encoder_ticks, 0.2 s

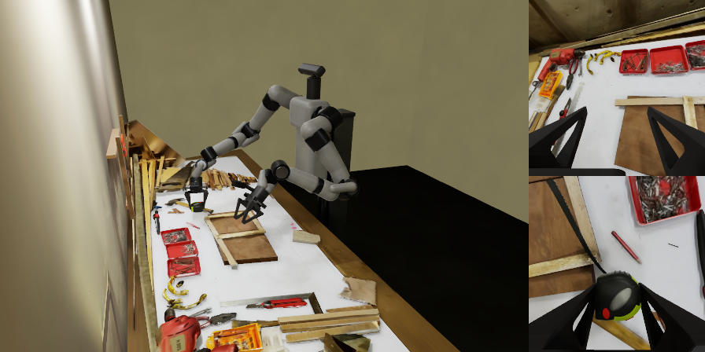R joints -24 35 -36 -95 -12 38 -60, 540 -121 66, 10 39 -92, 96 -26 -1, 58. L joints 23 33 15 -149 33 71 19, 464 290 180, 73 18 -66, 2 -97 -25, 89. Torso joints 665. Base. Camera 864 1537 821, -35 -87 -34, -93 37 0
1777,2445,1635,971,1908,2476,1371,58,2315,2429,2217,351,2426,2857,2269,89,665,0,0,2048

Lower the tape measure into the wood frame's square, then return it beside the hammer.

1777,2422,1650,1039,1889,2433,1368,45,2315,2429,2217,351,2426,2857,2269,89,665,0,0,2048
